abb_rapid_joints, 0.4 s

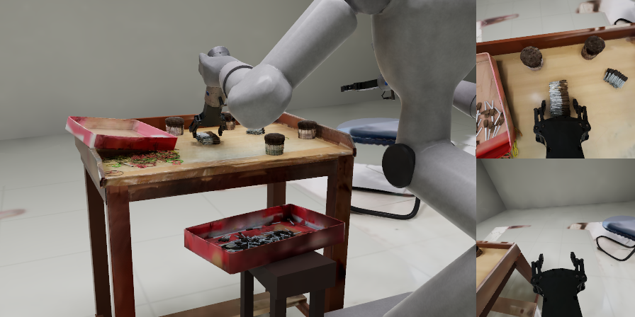R joints 0 9 0 -103 11 27 7, 569 -208 120, 95 17 -25, 17 -99 -4, 70. L joints -5 46 8 -100 -54 58 9, 487 358 31, 61 -7 -79, -11 -99 0, 70. Camera -901 875 348, 88 -39 -26, -40 -91 0
T_ROB_R: MoveAbsJ [-0.4,9.1,-0.5,-102.7,10.6,26.6,6.7], vmax, fine, tool0;
T_ROB_R: g_MoveTo 70.4;
T_ROB_L: MoveAbsJ [-5.4,46.0,7.6,-99.7,-53.9,58.5,9.0], vmax, fine, tool0;
T_ROB_L: g_MoveTo 70.4;

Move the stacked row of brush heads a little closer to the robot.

T_ROB_L: MoveAbsJ [-8.4,46.2,12.1,-96.0,-54.4,55.4,9.1], vmax, fine, tool0;
